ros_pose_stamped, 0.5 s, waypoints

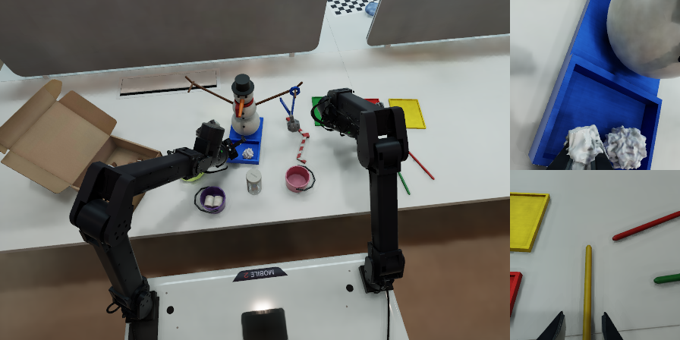R 413 -426 48, -9 -86 -50, -100 10 1, 26. L 416 44 51, 59 -35 -73, 11 -86 50, 12. Camera -101 5 824, 49 -3 -87, -11 -99 -2
right_pose: {position: {x: 0.4128, y: -0.4255, z: 0.0483}, orientation: {x: 0.583, y: -0.642, z: 0.332, w: 0.370}}
right_gripper: {position: 0.0263}
left_pose: {position: {x: 0.4161, y: 0.0435, z: 0.0510}, orientation: {x: 0.921, y: 0.132, z: 0.285, w: 0.229}}
left_gripper: {position: 0.0125}

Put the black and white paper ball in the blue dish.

right_pose: {position: {x: 0.4131, y: -0.4256, z: 0.0486}, orientation: {x: 0.584, y: -0.641, z: 0.334, w: 0.370}}
right_gripper: {position: 0.0264}
left_pose: {position: {x: 0.4409, y: 0.0166, z: 0.0496}, orientation: {x: 0.912, y: 0.107, z: 0.311, w: 0.246}}
left_gripper: {position: 0.0051}
